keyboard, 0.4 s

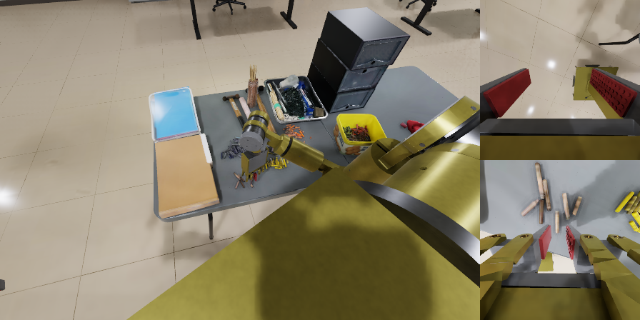R 53 774 448, 0 100 1, 83 0 56, 24. L -597 572 16, 0 100 -1, 81 0 58, 83. Base. Head -35 54. Camera 824, 0 81 58, 100 0 0

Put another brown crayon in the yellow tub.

R> a1 f27 w1 e4
